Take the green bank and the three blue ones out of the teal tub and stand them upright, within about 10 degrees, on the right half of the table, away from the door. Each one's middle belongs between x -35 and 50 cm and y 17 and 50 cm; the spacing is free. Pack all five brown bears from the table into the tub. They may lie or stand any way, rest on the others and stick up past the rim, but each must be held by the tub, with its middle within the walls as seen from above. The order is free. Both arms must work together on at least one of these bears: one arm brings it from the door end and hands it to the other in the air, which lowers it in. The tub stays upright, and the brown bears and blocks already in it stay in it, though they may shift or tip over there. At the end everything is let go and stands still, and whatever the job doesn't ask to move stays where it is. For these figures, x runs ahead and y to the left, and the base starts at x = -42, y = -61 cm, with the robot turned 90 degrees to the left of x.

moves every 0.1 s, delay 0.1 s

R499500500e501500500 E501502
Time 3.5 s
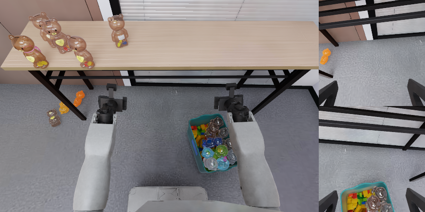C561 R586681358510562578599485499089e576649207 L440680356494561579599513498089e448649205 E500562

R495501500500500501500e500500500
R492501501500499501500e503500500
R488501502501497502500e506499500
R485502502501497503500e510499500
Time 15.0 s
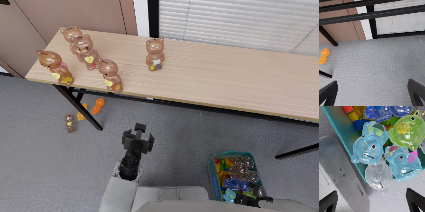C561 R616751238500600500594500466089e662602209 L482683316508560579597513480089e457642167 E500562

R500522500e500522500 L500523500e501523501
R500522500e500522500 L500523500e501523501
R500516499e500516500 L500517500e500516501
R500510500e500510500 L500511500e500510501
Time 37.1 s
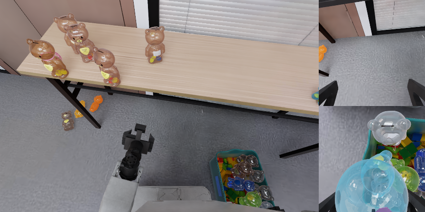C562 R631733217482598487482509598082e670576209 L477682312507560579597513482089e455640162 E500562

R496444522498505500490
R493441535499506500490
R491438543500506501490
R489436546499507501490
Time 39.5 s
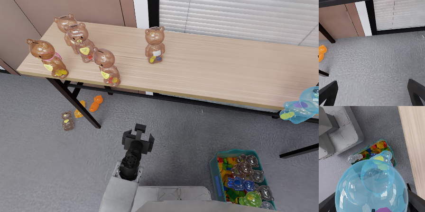C562 R618601312474596490541521589082e674541219 L477682312507560579597513482089e455640162 E500562

R538505545506504499490
R540509541506503499490
R539509543506503499490
R531513535505502499490
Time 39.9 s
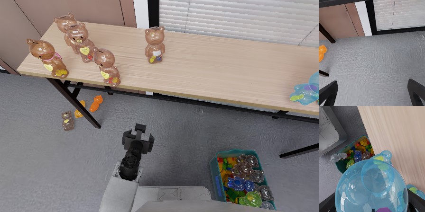C562 R636605330478598498548513587082e673555226 L477682312507560579597513482089e455640162 E500562

R522515531506501500490
R509519517503500501490
R505520509
R501515503
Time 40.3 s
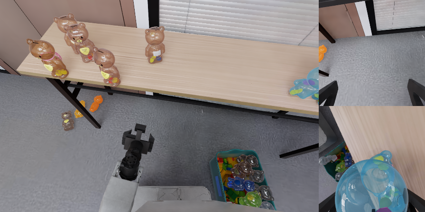C562 R644613340478598503550508586082e671565231 L477682312507560579597513482089e455640162 E500562

R499510500e501497499
R499506500e501495499
R500504499
R499503499
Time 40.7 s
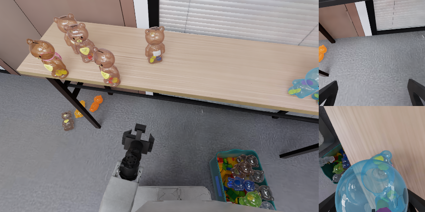C562 R644614341478597505550507586082e671564231 L477682312507560579597513482089e455640162 E500562

R499503499
R499503499
R499503499
R499503499
R499503499
R499502499500499500514
R499502499500499500510
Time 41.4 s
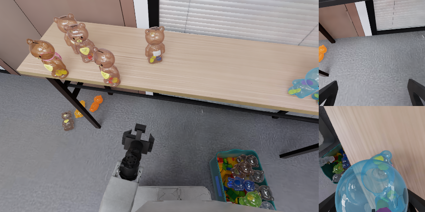C562 R644614341478597505550507586082e671564231 L477682312507560579597513482089e455640162 E500562

R499502499500499500508
R499497501
R500496502
hold
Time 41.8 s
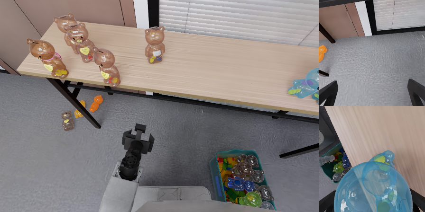C562 R644616340478598504549507587090e671564231 L477682312507560579597513482089e455640162 E500562

R501497500
R501495500
R502493500
R502492500
R502490500
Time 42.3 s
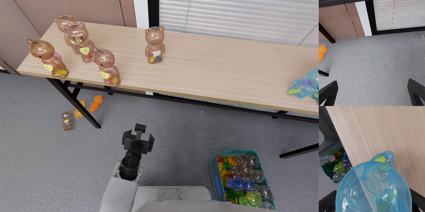C562 R644615340478597504549508587090e671564231 L477682312507560579597513482089e455640162 E500562

R504487500
R505480501
R507475500
R508468500e503485498
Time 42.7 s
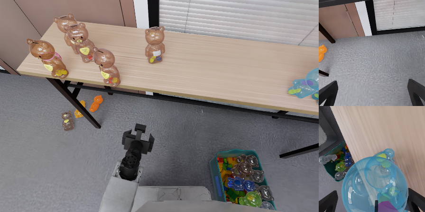C562 R644611339477597503549509587090e671562231 L477682312507560579597513482089e455640162 E500562

R509464499
R507462490500500499500
R505467482500499498500
R503482473498499498500
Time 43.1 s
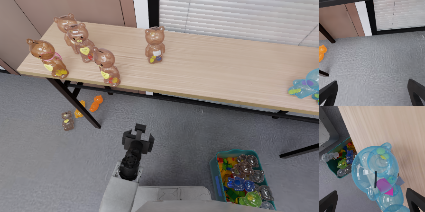C562 R647599337478598502548509587090e672556229 L477682312507560579597513482089e455640162 E500562

R499493469497498499500
R498498467497498498500
R498503465496498498500
R498501464496498498500
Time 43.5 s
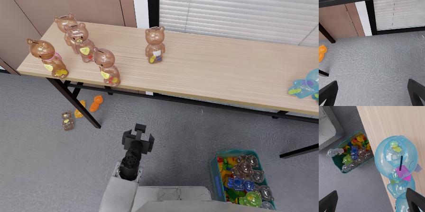C562 R645594326479598499546511588090e674543219 L477682312507560579597513482089e455640162 E500562

R499499463496498498500
R497500459496497497500
R496501457497497497500
R494506453497497497500
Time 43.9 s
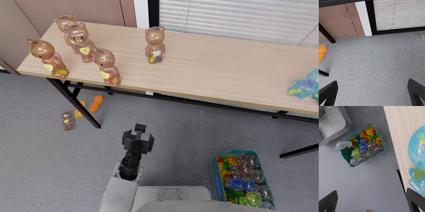C562 R643597310481598492543516589090e673529209 L477682312507560579597513482089e455640162 E500562

R495507452497496496500
R493517447498495495500
R491527444499495495500e485464469
R490540445499495494500e487471477
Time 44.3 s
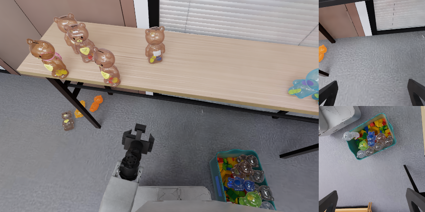C562 R640604289486598488538517591090e670517197 L477682312507560579597513482089e455640162 E500562

R492548450499495493500
R492560457500495493500
R488566464501494494500
R488567471502494494500
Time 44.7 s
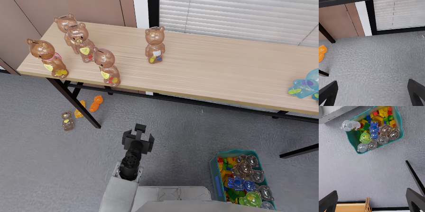C562 R638624272498599490533510594090e667511191 L477682312507560579597513482089e455640162 E500562

R488569474502495494500
R487570475502495495500e512529527
R487569475502495495500e512535528
R490569475503495494500
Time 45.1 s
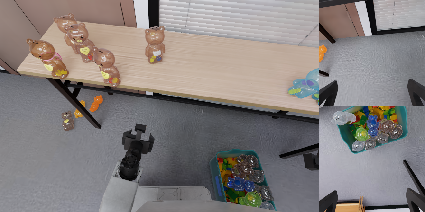C562 R635649263507600496527502596090e671521198 L477682312507560579597513482089e455640162 E500562

R488569470501496496500
R487561476501496496500
R491555482502496495500
R492554482502496496500
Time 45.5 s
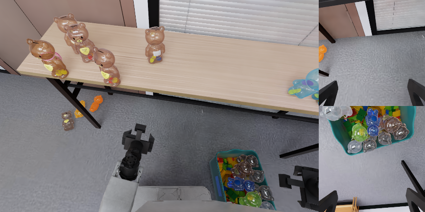C562 R633674254516599501521495598090e674537206 L477682312507560579597513482089e455640162 E500562

R491554480501496496500
R491553479501497496500
R490553481502497496500
R491552480502497496500
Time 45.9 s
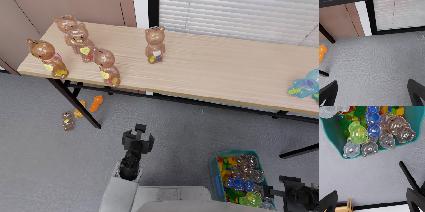C562 R631694248522597507516490598090e674555210 L477682312507560579597513482089e455640162 E500562

R491551480502496496500
R492551480502497496500
R493552481501497496500
R495553483501497496500
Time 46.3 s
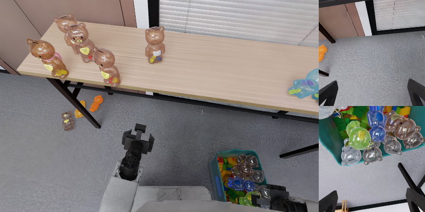C562 R629714242528595512510484598090e671573212 L477682312507560579597513482089e455640162 E500562

R497554486501497497500
R501556489501498497500
R504558492501498497500
R507558496
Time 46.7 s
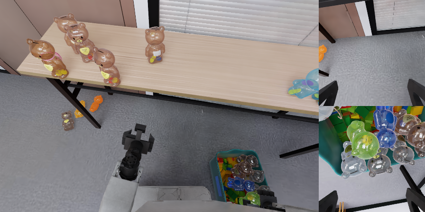C562 R631735238533593515507481598090e664590213 L477682312507560579597513482089e455640162 E500562

R508556499
R509543502
R507531502
R501516500
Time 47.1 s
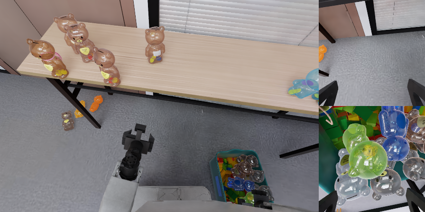C562 R635754239534593516506481598090e657603214 L477682312507560579597513482089e455640162 E500562

R499506499e497506495
R501501498e499502495
R502501494
R502502494
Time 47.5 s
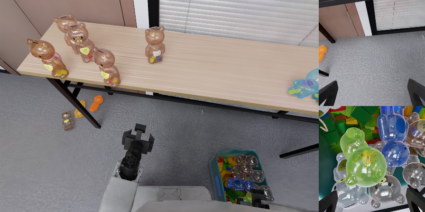C562 R634757240533593517506480598090e655606214 L477682312507560579597513482089e455640162 E500562

R502501496
hold
hold
hold
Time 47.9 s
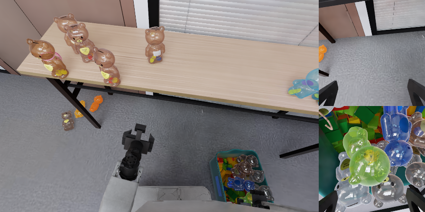C562 R634757239533593516505481598090e655606213 L477682312507560579597513482089e455640162 E500562

hold
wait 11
R503512502
R506523503
R510530505
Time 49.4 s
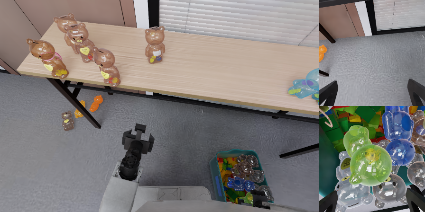C562 R637759238534593516505481598090e654607213 L477682312507560579597513482089e455640162 E500562

R503533506
R501530507
R501526508
R503521508
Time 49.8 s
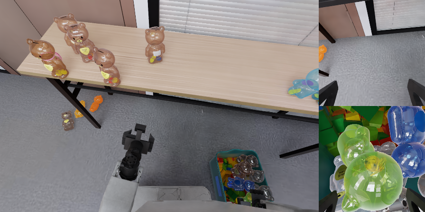C562 R641770239534593515506482598090e648615214 L477682312507560579597513482089e455640162 E500562

R504518507
R500511505
R497505504
R497501504501499500491
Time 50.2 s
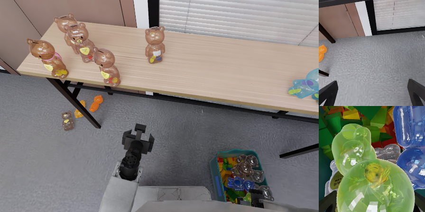C562 R643775240534593515506482598090e644619215 L477682312507560579597513482089e455640162 E500562

R497501504501499500491
R498501503501500500482
R498501502500500500482
R498502501500500500482
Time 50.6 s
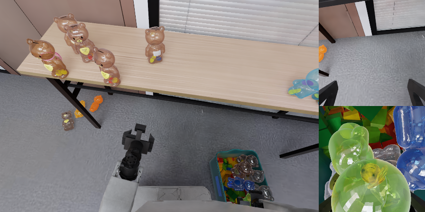C562 R643775240534593515505482598079e644619215 L477682312507560579597513482089e455640162 E500562

R498501502501500500491
R498501500500500500491
R499488500500500500491
R499475501
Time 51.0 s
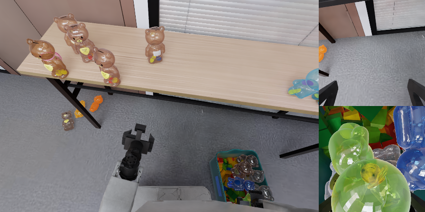C562 R641775240534593515505482598079e645618215 L477682312507560579597513482089e455640162 E500562

R503462500
R516455500500499498490
R519452502500496498490
R514451505501494498490
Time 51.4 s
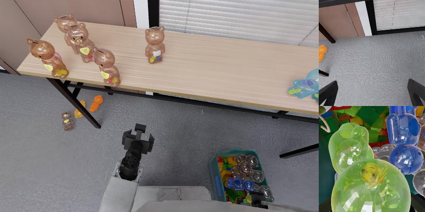C562 R638761238532594516504482598079e653608214 L477682312507560579597513482089e455640162 E500562

R508450506501494499490
R507450506501494499490
R506449508501494499490
R507447510501493498490
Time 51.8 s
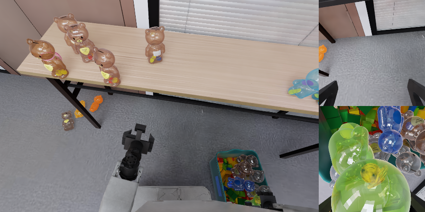C562 R638742239530594519494482598079e663592213 L477682312507560579597513482089e455640162 E500562

R503444514501493498490
R500443518501493499490
R495440524501492499490
R494438528501491499490
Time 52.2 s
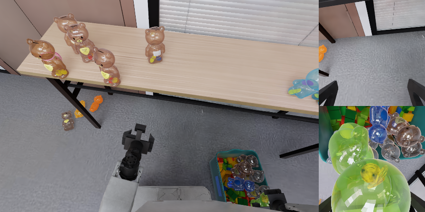C562 R635721243528594522483483597079e670575213 L477682312507560579597513482089e455640162 E500562

R490435532502491499490
R489434532502491499490
R487434533502490499490
R487434534502490499490
